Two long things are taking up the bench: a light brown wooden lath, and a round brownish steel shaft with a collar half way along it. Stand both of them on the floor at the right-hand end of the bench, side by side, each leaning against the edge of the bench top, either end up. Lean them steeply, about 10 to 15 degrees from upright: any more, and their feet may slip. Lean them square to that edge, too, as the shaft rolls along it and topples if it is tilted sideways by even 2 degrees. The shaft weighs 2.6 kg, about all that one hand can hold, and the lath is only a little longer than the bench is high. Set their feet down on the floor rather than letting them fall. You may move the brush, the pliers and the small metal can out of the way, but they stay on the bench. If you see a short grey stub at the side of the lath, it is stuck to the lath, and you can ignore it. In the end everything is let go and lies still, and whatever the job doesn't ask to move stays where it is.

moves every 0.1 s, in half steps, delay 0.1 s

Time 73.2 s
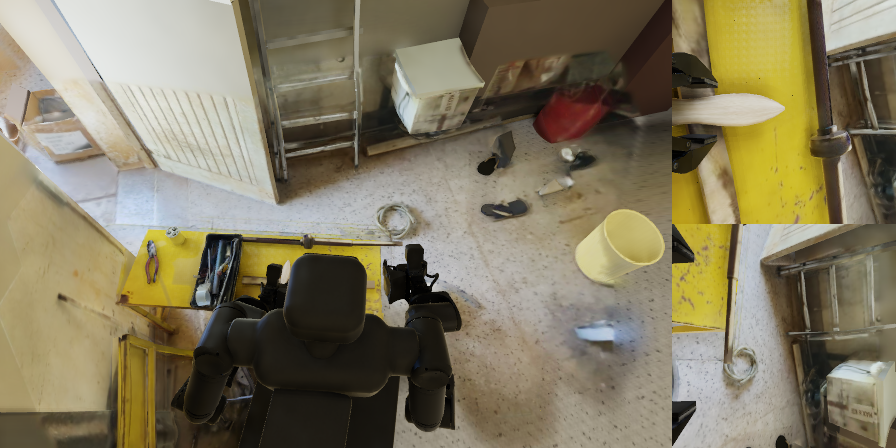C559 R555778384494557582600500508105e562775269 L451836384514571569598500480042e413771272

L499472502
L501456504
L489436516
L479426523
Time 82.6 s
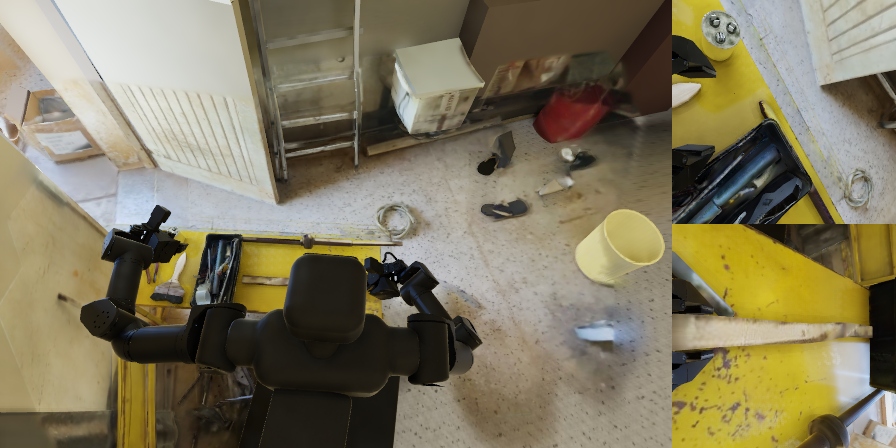C559 R519839384423564504504499600031e586768309 L355805411530584544581502442061e368733310

R505496495498500499470
R505488495500500500470
R505466497
R504446501501500504490
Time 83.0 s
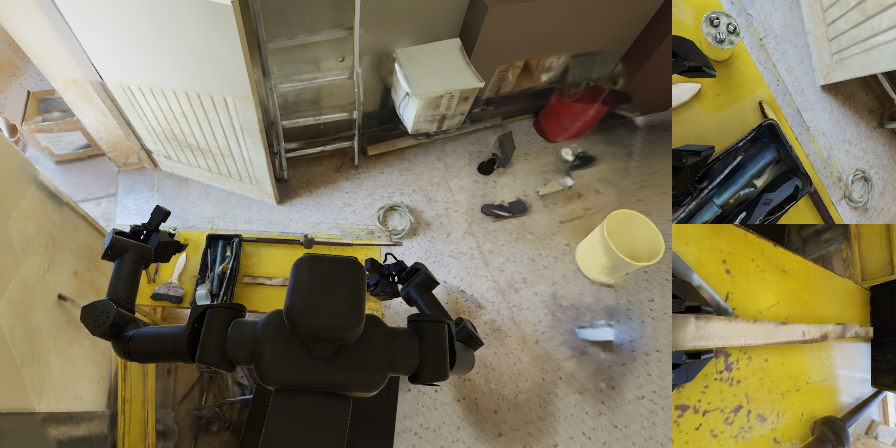C559 R519838383424565503505500600031e588767307 L355805411530584544581502442061e368733310

R503432505502500507490
R503434503
R501448502
R499462502501498504490
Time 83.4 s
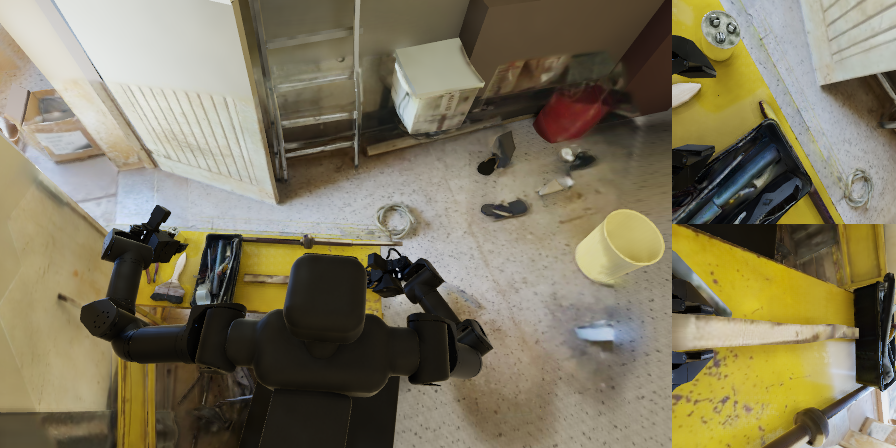C559 R520827383423563504505500600030e592765305 L355805411530584544581502442061e368733310

R499480502
R501490504
R499492504
R499492502
